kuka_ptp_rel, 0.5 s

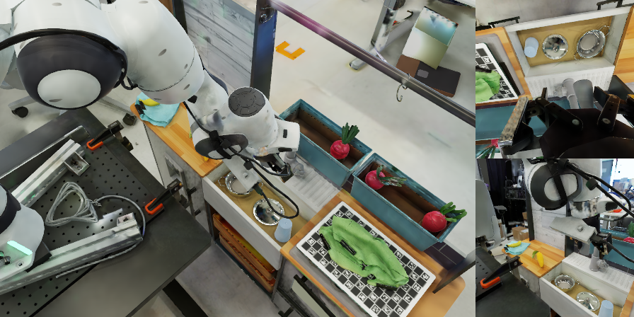R joints -30 45 9 -117 6 178 -25, 596 -219 143, 29 -1 -96, 8 100 2, 85. Camera 145 -595 1044, 36 42 -83, 75 -66 -1

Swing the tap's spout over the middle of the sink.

PTP_REL {A1 -0.78, A2 0.02, A3 0.64, A4 0.09, A5 -0.41, A6 -0.35, A7 -0.09}
